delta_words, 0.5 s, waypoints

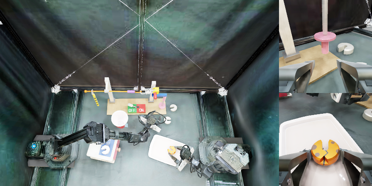R 224 1226 217, -68 47 56, 64 0 77, 49. L 140 1203 452, 55 20 81, 82 1 -57, 39. Camera 1242, 2 89 45, 100 -2 0

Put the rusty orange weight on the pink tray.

R left 1 down 2 near 4 ccw 1 tipleft 1 close 13 L near 1 tipaway 0 open 1
